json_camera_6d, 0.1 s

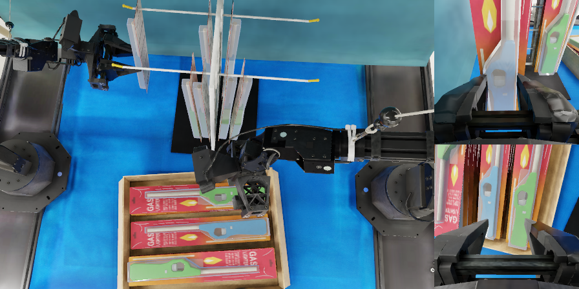R 40 106 748, -25 51 82, -18 -86 48, 50. L -191 -200 839, 99 11 9, -8 96 -26, 36. Camera 916, 1 -27 -96
{"right": {"position": [0.040, 0.106, 0.748], "rotation": [-0.951, 0.025, -0.307, -0.177, -0.859, 0.480], "gripper": 0.050}, "left": {"position": [-0.191, -0.200, 0.839], "rotation": [0.116, -0.249, -0.961, -0.082, 0.962, -0.259], "gripper": 0.036}}

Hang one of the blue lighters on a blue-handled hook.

{"right": {"position": [0.019, 0.114, 0.746], "rotation": [-0.980, 0.068, -0.187, -0.137, -0.912, 0.386], "gripper": 0.050}, "left": {"position": [-0.191, -0.200, 0.839], "rotation": [0.116, -0.249, -0.961, -0.082, 0.962, -0.260], "gripper": 0.000}}
